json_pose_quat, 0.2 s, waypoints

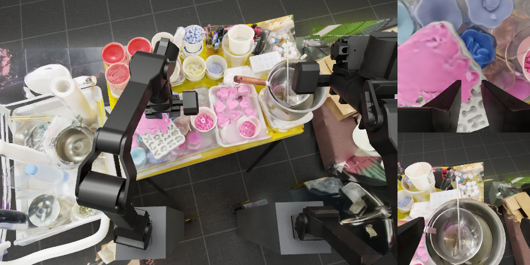R 346 -231 290, 76 0 -65, 0 -100 0, 86. L 310 149 107, -4 0 -100, 4 -100 0, 18. Camera 34 59 820, 30 0 -95, -3 -100 -1
{"right": {"position": [0.346, -0.231, 0.290], "rotation": [0.001, -0.909, -0.001, -0.418], "gripper": 0.086}, "left": {"position": [0.310, 0.149, 0.107], "rotation": [0.002, -1.000, -0.018, 0.019], "gripper": 0.018}}

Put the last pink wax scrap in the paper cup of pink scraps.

{"right": {"rotation": [0.001, -0.909, 0.000, -0.418]}, "left": {"position": [0.311, 0.149, 0.102], "rotation": [0.003, -1.000, -0.019, 0.018]}}
